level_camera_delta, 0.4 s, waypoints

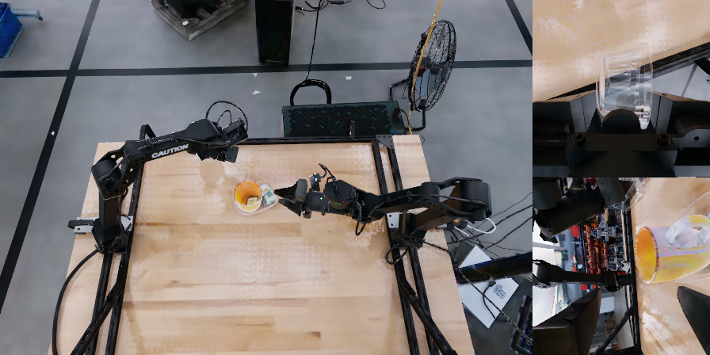R 33 846 309, -95 23 23, 23 97 -5, 63. L -207 893 499, -27 85 45, -93 -35 10, 52. Camera 996, -1 91 40, 100 1 0

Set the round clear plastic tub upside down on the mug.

R500500500500500500501 L500492499500499500495
